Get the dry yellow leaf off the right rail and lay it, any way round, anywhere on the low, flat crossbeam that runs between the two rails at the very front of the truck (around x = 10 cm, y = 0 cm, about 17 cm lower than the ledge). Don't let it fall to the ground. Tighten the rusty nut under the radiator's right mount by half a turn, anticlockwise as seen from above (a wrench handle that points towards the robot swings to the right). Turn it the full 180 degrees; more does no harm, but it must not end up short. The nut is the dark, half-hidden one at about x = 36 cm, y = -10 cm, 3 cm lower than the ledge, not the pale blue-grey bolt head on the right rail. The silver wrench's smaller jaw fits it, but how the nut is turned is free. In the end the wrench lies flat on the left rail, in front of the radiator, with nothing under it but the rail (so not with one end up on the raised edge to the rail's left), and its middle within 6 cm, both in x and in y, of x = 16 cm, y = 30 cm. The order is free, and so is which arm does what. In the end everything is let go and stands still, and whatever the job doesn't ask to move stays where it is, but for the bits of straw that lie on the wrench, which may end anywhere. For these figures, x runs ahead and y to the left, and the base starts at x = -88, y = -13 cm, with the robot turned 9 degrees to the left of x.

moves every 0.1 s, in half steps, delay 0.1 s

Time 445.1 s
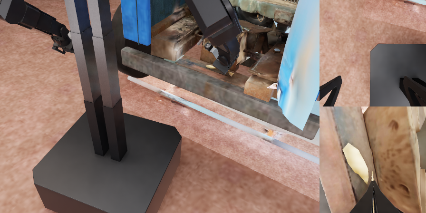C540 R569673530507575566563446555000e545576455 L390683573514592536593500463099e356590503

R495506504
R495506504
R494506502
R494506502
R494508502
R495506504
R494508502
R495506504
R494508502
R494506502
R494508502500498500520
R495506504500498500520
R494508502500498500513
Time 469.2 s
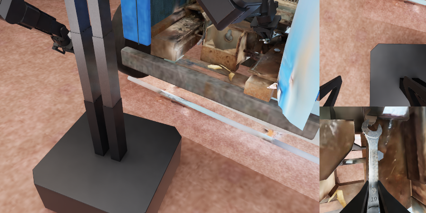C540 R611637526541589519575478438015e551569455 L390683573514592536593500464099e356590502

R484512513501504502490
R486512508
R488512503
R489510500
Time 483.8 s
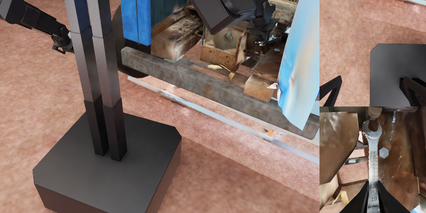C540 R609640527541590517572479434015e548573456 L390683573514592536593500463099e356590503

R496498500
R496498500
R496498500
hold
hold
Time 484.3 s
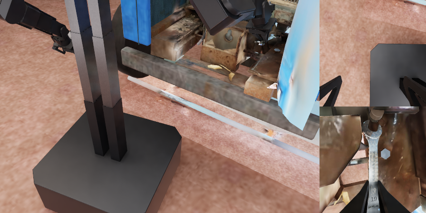C540 R608640528541590517572479434015e548574457 L390683573514592536593500463099e356590503

hold
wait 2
R498500505500506500490
R496500510502512499490
R493500516504506499490
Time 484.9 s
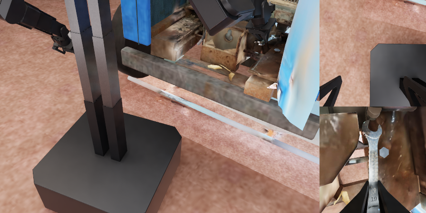C540 R608640527542590515570478432015e548575457 L390683573514592536593500463099e356590503

R494498522506504498490
R499496518504510499490
R497496519504506500490
R493496520506506498490
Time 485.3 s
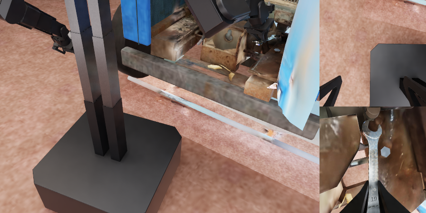C540 R607640529544589514565479427015e546578458 L390683573514592536593500463099e356590503

R496498517504510499490
R493500520504506500490
R497496514
R502494506
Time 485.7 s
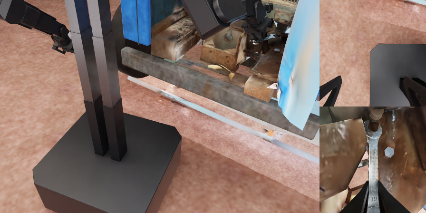C540 R606641531545588513562480424015e544581460 L390683573514592536593500463099e356590503

R503496503
R503496503
R503496503
R503496503
R503496503
R503496503
R503498503
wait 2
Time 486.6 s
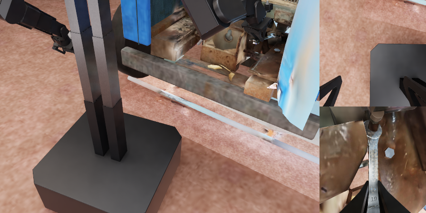C540 R606640531545588514562480424015e544581461 L390683573514592536593500463099e356590503

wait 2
R501498502500504500490
R500496506500506500490
R501498513500506500490
R497500514501506502490
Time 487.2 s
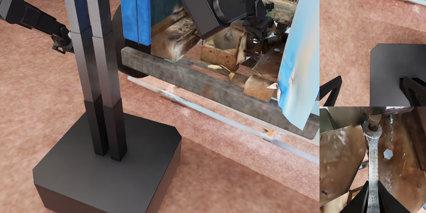C540 R607640532546588512559480422015e544582462 L390683573514592536593500463099e356590503

R499500513501508502490
R503500512500508500490
R506500510500506500490
R510500509500504500490
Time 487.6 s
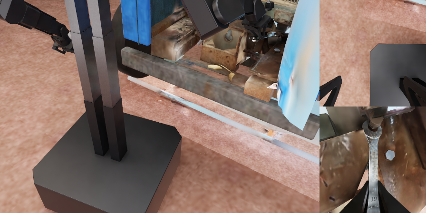C540 R607640534546588510555480419015e545584465 L390683573514592536593500463099e356590503

R511500506
R513500506
R510500503
hold
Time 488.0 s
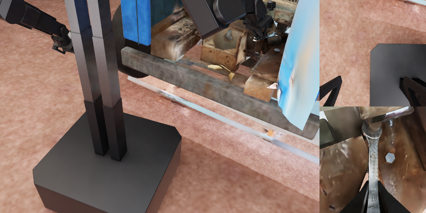C540 R609640535546588509554481418015e545585467 L390683573514592536593500463099e356590503

hold
hold
R503498497500494500490
R507496495500490500490
R509494490500488500490
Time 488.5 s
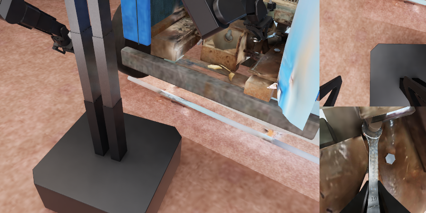C540 R609641535546589510555480419015e546584466 L390683573514592536593500463099e356590503

R508492488500486500490
R509492486500482500490
R511492485499480498490
R514490486499480498490
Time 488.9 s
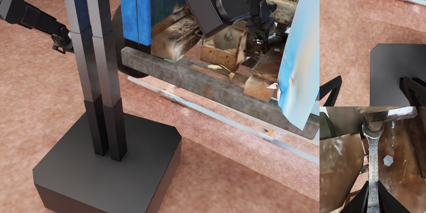C540 R611641533544589514564480426015e547580463 L390683573514592536593500463099e356590503

R514492486500480500490
R516490485497478499490
R516490485497478499490
R516490487498478501490
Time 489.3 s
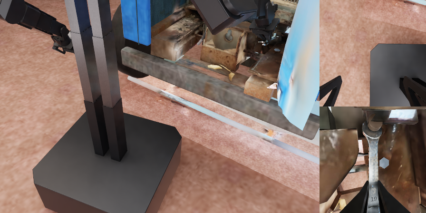C540 R613641530542589520574479437015e550575460 L390683573514592536593500463099e356590503

R516492487498480501490
R516492487499480498490
R517492489499478498490
R519490488497478499490
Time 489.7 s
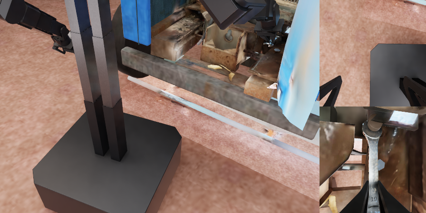C540 R616641528539589525583478449014e554569458 L390683573514592536593500463099e356590503

R520490490497480499490
R520488492497480499490
R522488491497478499490
R522490491497478497490
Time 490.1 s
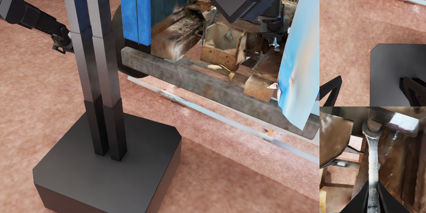C540 R619641526535589530590478462015e558563458 L390683573514592536593500463099e356590503

R523488493496478495490
R522488496496478495490
R523488497496478495490
R523490497496478495490
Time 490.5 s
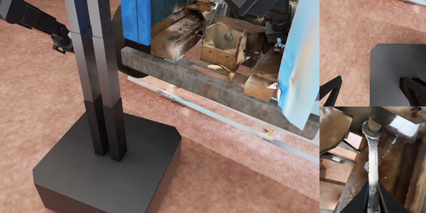C540 R623640524531589534594476477014e563558460 L390683573514592536593500463099e356590503

R523490499496478495490
R522490500496478495490
R522490500499478496490
R522490502499478496490
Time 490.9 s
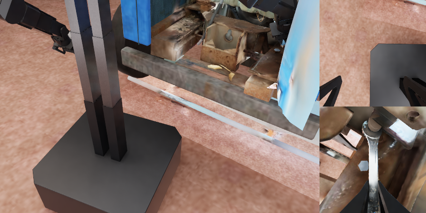C540 R626640523528589537596473493014e567553464 L390683573514592536593500463099e356590503

R520490503497480497490
R514490503497488497490
R512492504499488496490
R515492505500484496490
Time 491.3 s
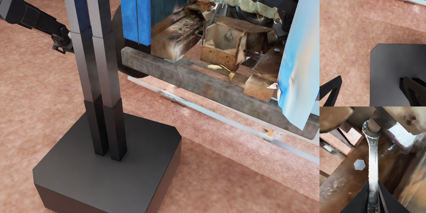C540 R629640523525589539596471505014e570551468 L390683573514592536593500463099e356590503

R510492504499490498490
R510492504499490498490
R515492505499486498490
R510492504499490498490
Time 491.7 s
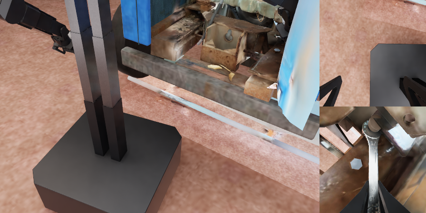C540 R632640523523589540594469513015e572550470 L390683573514592536593500463099e356590503

R504492505
R500494504
R499494503
R500494504
R500494504
R499494503
R499494503
R500494504
R500494504
R500494504
R499494503
R499494503
R499498503500500500490
R499500503498502501490
R497504499
